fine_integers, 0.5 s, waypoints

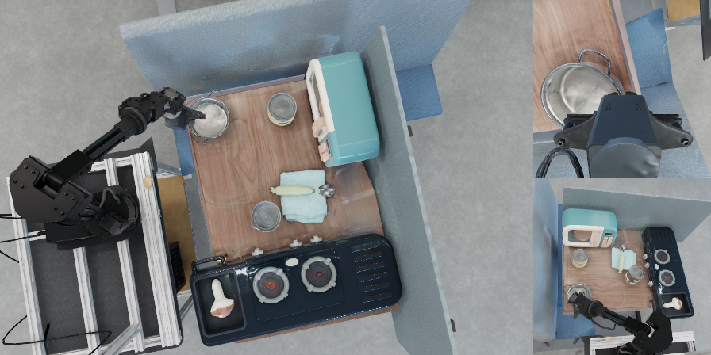R 196 189 49, 13 -3 -99, -97 21 -14, 7. Camera 344 -18 964, 1 5 -100, 99 -16 0
19561,18906,4905,-19136,23756,-1596,745

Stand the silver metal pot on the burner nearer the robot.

22828,4089,13015,-18297,24540,-1627,0
